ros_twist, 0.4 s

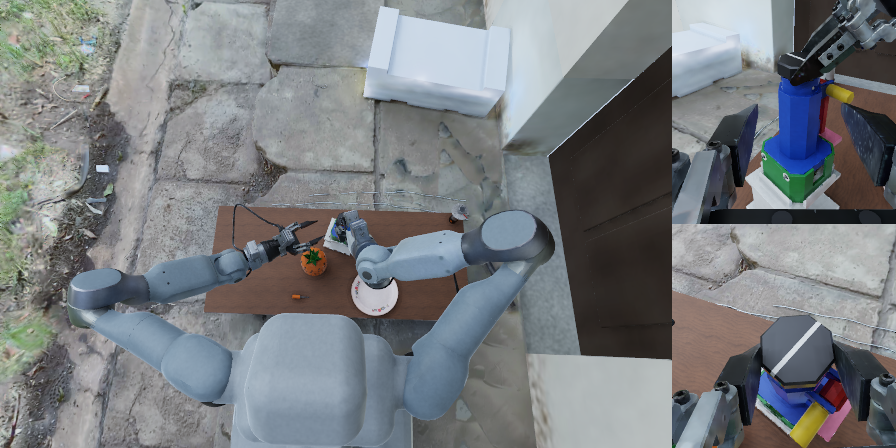R 458 -48 393, 64 27 -72, 38 -92 -1, 46. L 421 33 398, 48 -86 -18, -87 -49 0, 54. Camera 70 -38 1529, 31 1 -95, 3 -100 0

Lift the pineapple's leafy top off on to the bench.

right_twist: {linear: {x: -0.020, y: -0.009, z: 0.027}, angular: {x: 0.00, y: 0.01, z: 0.00}}
right_gripper: {position: 0.060}
left_twist: {linear: {x: 0.000, y: 0.000, z: 0.000}, angular: {x: 0.00, y: 0.00, z: 0.00}}
left_gripper: {position: 0.055}
